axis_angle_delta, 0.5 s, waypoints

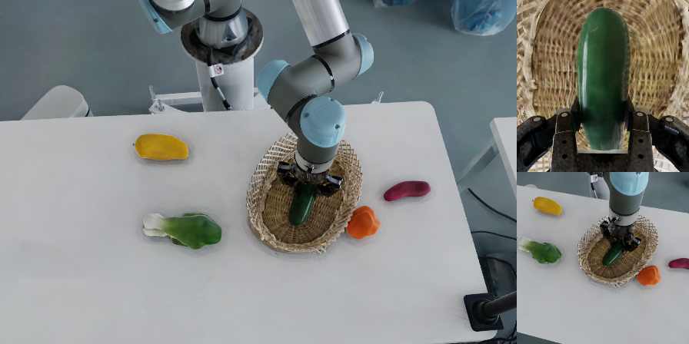R 399 417 44, 0 0 -100, 13 -99 0, 43. Camera 838 490 981, -42 -18 -89, -42 91 1

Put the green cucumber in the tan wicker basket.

position: 0.0 0.0 -0.3; rotation: -0.90 -0.43 0.05 0.3; gripper: 7.2
